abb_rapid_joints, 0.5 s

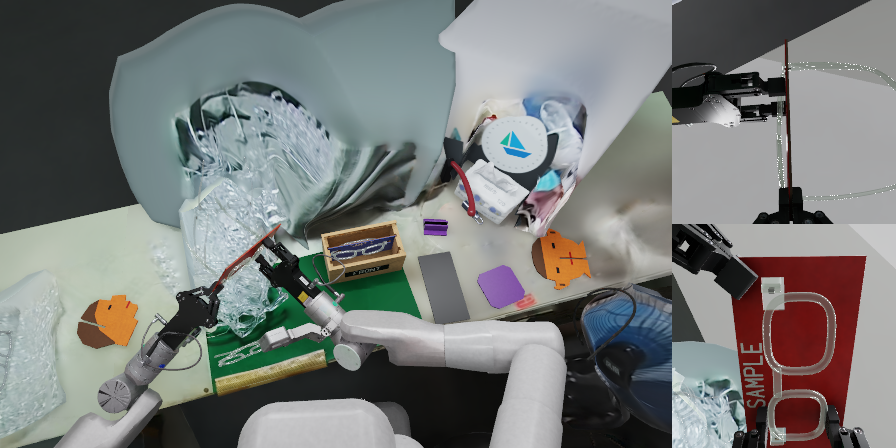R joints 56 29 -96 -105 3 21 -43, 444 110 265, 71 67 20, 21 -47 86, 46. L joints 39 70 -4 -117 134 45 13, 369 198 289, 64 -71 29, 67 70 24, 2. Camera 73 -12 1133, 44 -2 -90, -6 -100 -1
T_ROB_R: MoveAbsJ [56.4,28.8,-96.3,-105.4,2.8,20.7,-43.0], vmax, fine, tool0;
T_ROB_R: g_MoveTo 45.7;
T_ROB_L: MoveAbsJ [39.3,69.9,-4.0,-116.8,133.6,44.7,13.2], vmax, fine, tool0;
T_ROB_L: g_MoveTo 2.2;

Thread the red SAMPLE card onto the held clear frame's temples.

T_ROB_R: MoveAbsJ [56.4,28.8,-96.3,-105.4,2.8,20.7,-42.9], vmax, fine, tool0;
T_ROB_R: g_MoveTo 0.4;
T_ROB_L: MoveAbsJ [40.1,68.7,-4.6,-117.9,136.4,43.9,11.3], vmax, fine, tool0;
T_ROB_L: g_MoveTo 17.2;
